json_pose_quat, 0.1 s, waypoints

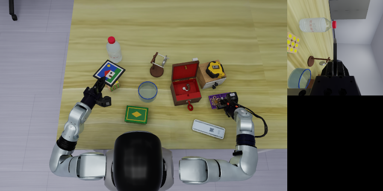R 307 -341 47, 70 15 -70, -22 98 -1, 6. L 319 160 192, 91 -38 -17, 16 -7 98, 6. Camera -32 7 975, 35 0 -94, 4 -100 2
{"right": {"position": [0.307, -0.341, 0.047], "rotation": [0.384, -0.101, 0.917, 0.039], "gripper": 0.006}, "left": {"position": [0.319, 0.160, 0.192], "rotation": [0.534, 0.638, 0.423, 0.359], "gripper": 0.006}}

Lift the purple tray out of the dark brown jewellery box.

{"right": {"position": [0.308, -0.342, 0.033], "rotation": [0.387, -0.096, 0.916, 0.043], "gripper": 0.000}, "left": {"position": [0.318, 0.161, 0.192], "rotation": [0.534, 0.640, 0.421, 0.358], "gripper": 0.000}}
